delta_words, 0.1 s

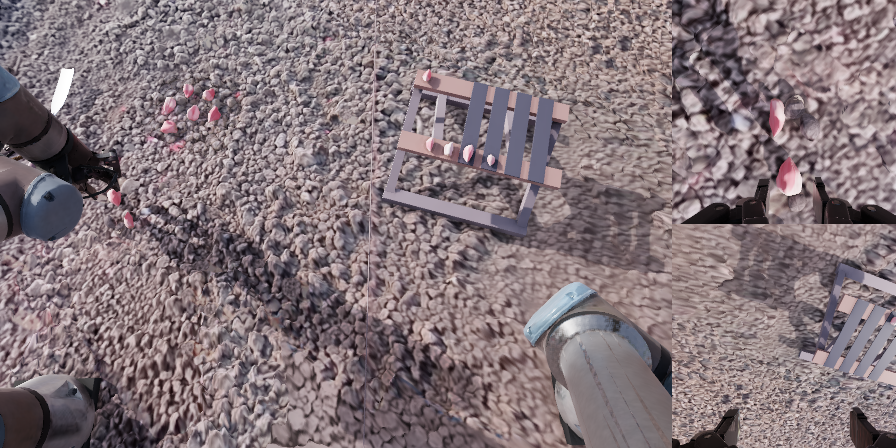R 523 346 332, -4 88 47, -100 -1 -5, 87. L -448 710 334, 0 100 0, -92 0 -40, 38. Camera 764, 1 94 34, 100 -1 0

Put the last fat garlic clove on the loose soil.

R open 1 L down 16 tipaway 0 open 1
